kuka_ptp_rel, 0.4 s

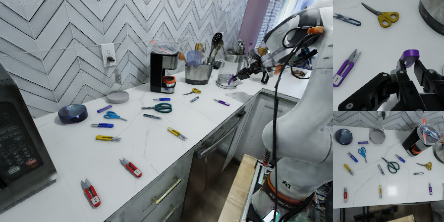R joints -72 21 -1 -100 55 108 61, 366 -553 123, 73 24 -64, 34 -94 3, 20. Camera 152 512 478, 48 -70 -53, -81 -59 5

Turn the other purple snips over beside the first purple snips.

PTP_REL {A1 -1.28, A2 1.08, A3 0.49, A4 -6.61, A5 14.99, A6 4.47, A7 -7.13}
GRIP(0.5)
